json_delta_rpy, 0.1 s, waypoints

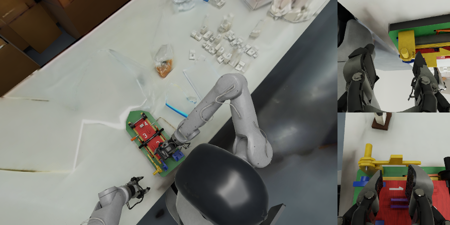R 298 38 143, 13 86 -49, 99 -15 1, 35. L 257 191 135, -19 -47 -87, 93 -37 0, 53. Camera 209 44 1186, 20 -22 -95, -74 -68 0

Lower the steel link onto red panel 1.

{"right": {"position": {"x": -0.7, "y": 0.0, "z": -0.4}, "rotation": {"roll": 0.0, "pitch": -0.1, "yaw": -0.1}, "grip": 0.30}, "left": {"position": {"x": 5.9, "y": 27.7, "z": -6.0}, "rotation": {"roll": 0.1, "pitch": 0.0, "yaw": -4.5}, "grip": 0.45}}
